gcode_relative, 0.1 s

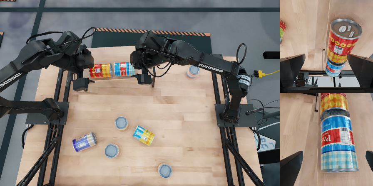R 177 48 241, 10 68 -72, 98 6 19, 79. L 143 229 241, 11 -46 -88, 99 15 4, 79. Camera -173 21 899, 33 -1 -95, 1 -100 1

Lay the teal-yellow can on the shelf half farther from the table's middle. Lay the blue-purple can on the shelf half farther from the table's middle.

T1 G91 G1 X-11.4 Y-4.1 Z-1.1 A0.4 B0.0 C-1.1 S79.8
T2 G91 G1 X-11.9 Y2.5 Z-1.5 A0.3 B-0.3 C0.8 S79.8
